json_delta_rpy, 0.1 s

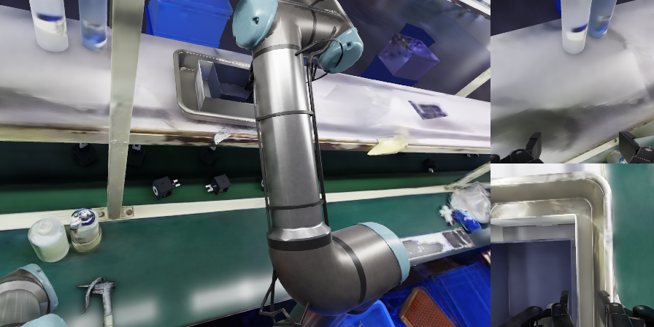R 601 -163 517, 11 3 -99, -96 -26 -11, 36. L 376 360 564, 47 -3 -88, -2 -100 3, 87. Camera -3 -12 949, 62 -26 -74, 6 -92 38

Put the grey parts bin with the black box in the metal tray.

{"right": {"position": {"x": -20.0, "y": -11.8, "z": 7.0}, "rotation": {"roll": 0.8, "pitch": -3.1, "yaw": 0.0}, "grip": 0.42}}
